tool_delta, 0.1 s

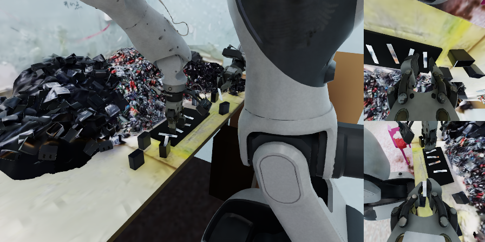R 154 347 855, -60 43 -67, -74 0 67, 9. L -26 428 680, 0 100 0, -29 0 -96, 23. Camera 472, 0 51 86, 100 0 0

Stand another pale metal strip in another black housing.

R499494501500500500491 L500500500500500500501
